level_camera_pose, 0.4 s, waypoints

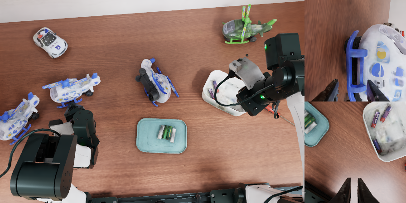R 243 647 226, -18 97 15, 79 5 61, 6. L -286 857 268, -50 45 74, -13 -89 45, 28. Camera 900, 0 95 32, 100 0 0
R561662306482597515579505561006 L428714317450545574487411545028

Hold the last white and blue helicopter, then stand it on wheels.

R561662306483598514579504561006 L440704317456548576498415552029
